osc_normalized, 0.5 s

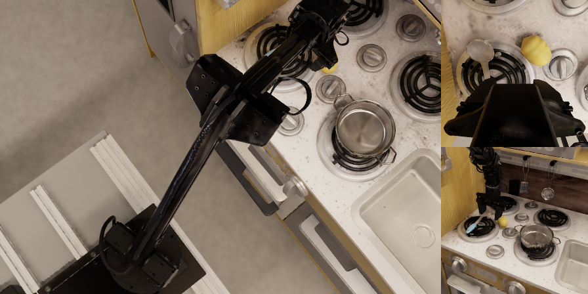R 404 114 67, -2 8 -100, 2 -100 -8, 47. Camera 65 -82 923, 14 18 -97, 79 -62 0

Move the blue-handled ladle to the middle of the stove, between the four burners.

[-0.195, 0.147, -0.015, -0.062, 0.005, 0.054, -0.44]
